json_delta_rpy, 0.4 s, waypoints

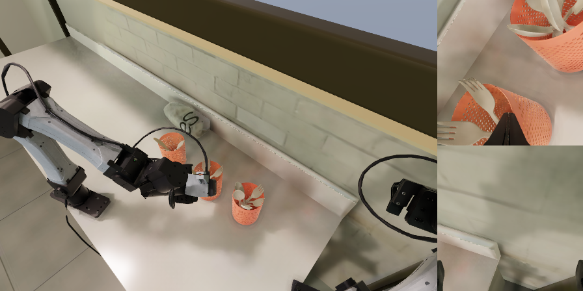R 189 -446 311, 83 0 -56, -2 -100 -3, 98. L 154 7 134, 65 -50 -58, -76 -35 -55, 1. Camera -171 -170 713, 61 26 -75, 39 -92 0

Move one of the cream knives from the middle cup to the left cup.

{"right": {"position": {"x": 0.0, "y": 0.0, "z": 0.1}}, "left": {"position": {"x": -12.9, "y": -0.5, "z": 75.5}, "rotation": {"roll": -0.2, "pitch": 15.6, "yaw": 0.7}, "grip": 0.00}}
